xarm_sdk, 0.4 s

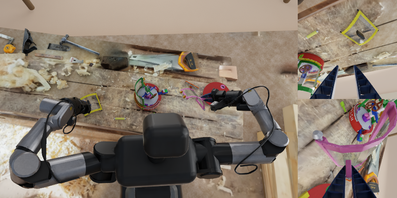R 334 -323 148, 24 68 -69, 70 37 61, 10. L 307 357 221, 31 -15 -94, 50 87 3, 32. Camera -14 33 1271, 30 -2 -95, -5 -100 1
right.set_servo_cartesian([334.5, -323.1, 148.0, 138.5, -22.8, 136.9])
right.set_gripper_position(85)
left.set_servo_cartesian([307.1, 357.3, 220.6, 178.4, 20.1, 149.4])
left.set_gripper_position(269)

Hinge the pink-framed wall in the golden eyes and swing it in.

right.set_servo_cartesian([360.9, -272.7, 157.6, 143.5, -29.1, 134.7])
right.set_gripper_position(0)
left.set_servo_cartesian([307.1, 357.3, 220.6, 178.5, 20.1, 149.4])
left.set_gripper_position(268)
